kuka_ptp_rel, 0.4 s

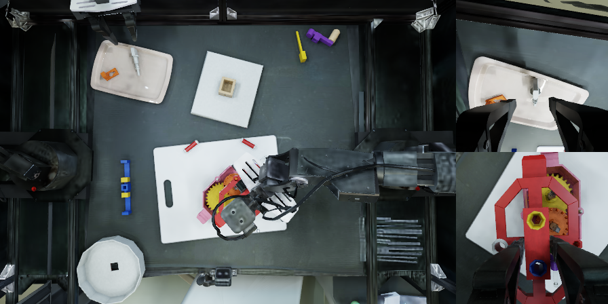R joints -1 1 20 26 53 -53, -70 -61 145, -35 28 -89, 75 66 -8, 28. L joints 65 25 -2 -10 80 -31, 338 264 70, -31 -5 -95, 14 -99 1, 42. Camera 15 -8 701, 3 -1 -100, 0 -100 1

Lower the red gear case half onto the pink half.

R: PTP_REL {A1 -0.09, A2 -0.07, A3 0.26, A4 0.08, A5 -0.10, A6 -0.19}
R: GRIP(0.0)
L: GRIP(42.8)
